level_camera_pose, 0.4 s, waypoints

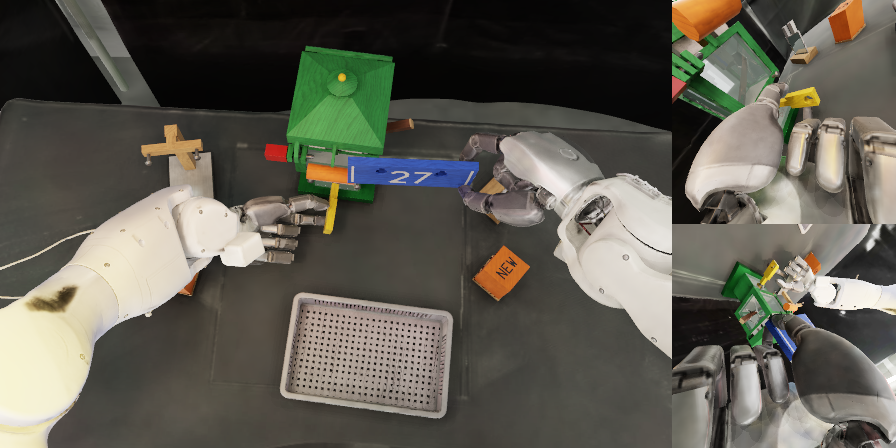R 154 700 278, -60 80 11, -13 4 -99, 8, tips -42 -85 194, -42 -100 193, -25 -77 96, -5 -80 91, 13 -87 82. L -21 881 293, 99 3 11, -1 99 -14, 42, tips -48 70 197, -47 121 198, -25 77 98, -4 79 93, 14 85 83. Camera 950, 0 95 30, 100 0 0
R539675319440580511487504401008t500500500i500500500m500500500r500500500l500500500 L495720323599503511499599486042t500500500i500500500m500500500r500500500l500500500

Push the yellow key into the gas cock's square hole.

R539675319440579511487504401000 L494720322599504510497599486045t500501500i500499500
